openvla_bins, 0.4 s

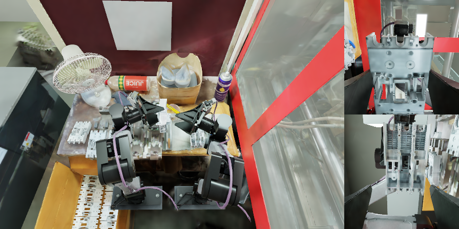R 28 21 792, -88 -43 21, -2 46 89, 86. L -50 -8 817, 89 -38 24, 2 -50 -87, 73. Camera 921, 2 -49 -87

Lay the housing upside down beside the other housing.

128 129 128 128 128 130 254 128 128 128 128 128 128 93
